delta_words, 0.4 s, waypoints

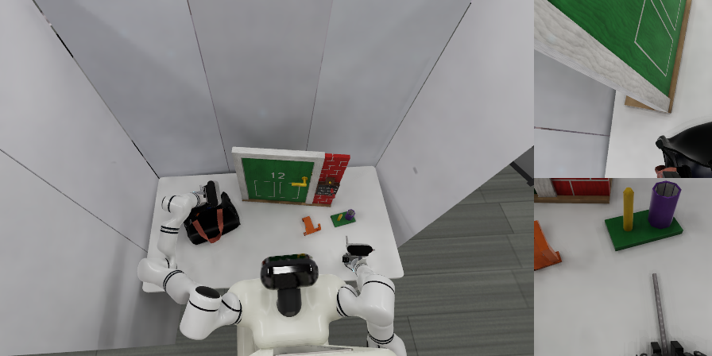R 354 1357 343, 1 86 51, 100 0 -1, 15. L -257 1137 557, 20 83 52, 14 50 -85, 0. Camera 1371, -2 87 49, 100 2 0

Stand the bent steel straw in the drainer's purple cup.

R right 1 down 3 near 3 tipaway 0 close 15 L right 59 up 1 away 14 tipnear 6 ccw 28 tipright 34
